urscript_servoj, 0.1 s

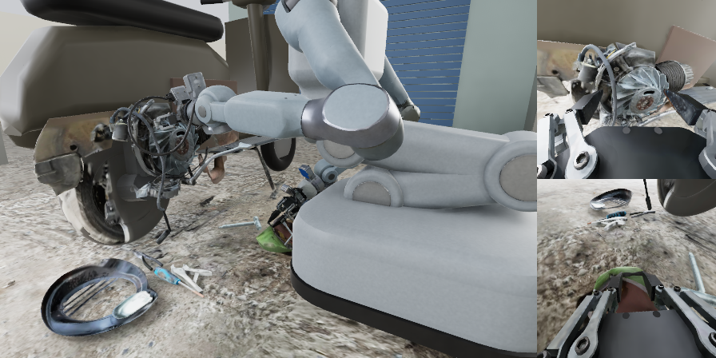R joints -89 57 -1 94 -6 4 -17, 226 -30 84, 44 68 -59, 86 -50 8, 37. L joints 103 -61 -49 -132 -43 16 10, 428 232 471, 92 -34 -17, -30 -93 20, 101. Camera -317 909 551, 49 -83 -26, -86 -51 -1
servoj([-1.5572, 0.9903, -0.0211, 1.6450, -0.0965, 0.0681, -0.2941]) # right
rq_move(163) # right
servoj([1.8010, -1.0681, -0.8500, -2.3082, -0.7452, 0.2721, 0.1790]) # left
rq_move(1) # left

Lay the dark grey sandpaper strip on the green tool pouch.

rq_move(125) # right
rq_move(0) # left
